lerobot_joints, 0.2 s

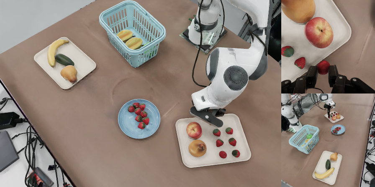R joints 32 14 8 -127 -4 134 25, 397 331 93, -8 -8 -99, 32 -94 5, 21. Camera 839 410 966, -31 -34 -89, -74 67 0
{"j1.pos": 32.2, "j2.pos": 13.7, "j3.pos": 7.6, "j4.pos": -126.9, "j5.pos": -4.0, "j6.pos": 133.5, "j7.pos": 25.0, "grip.pos": 33}

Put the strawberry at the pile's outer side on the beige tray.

{"j1.pos": 35.5, "j2.pos": 11.5, "j3.pos": 9.8, "j4.pos": -132.9, "j5.pos": -8.8, "j6.pos": 141.8, "j7.pos": 24.6, "grip.pos": 0}
